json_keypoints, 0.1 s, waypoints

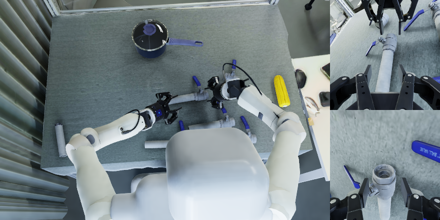R 487 -161 50, 30 32 -90, -94 -9 -34, 52. L 451 -18 77, 48 -72 -50, -85 -25 -46, 53. Camera -6 54 1277, 33 -1 -94, -7 -100 -1
{"right": {"points": [451.5, -199.3, 157.4, 520.9, -157.3, 61.8, 453.2, -163.8, 37.2]}, "left": {"points": [392.5, 68.7, 136.4, 419.6, -26.8, 59.7, 481.5, -8.6, 93.5]}}

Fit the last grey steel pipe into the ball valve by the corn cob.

{"right": {"points": [447.4, -208.0, 174.0, 518.2, -166.7, 79.1, 450.4, -173.4, 53.6]}, "left": {"points": [361.2, 109.0, 146.0, 399.4, 18.4, 68.0, 459.8, 48.3, 97.6]}}
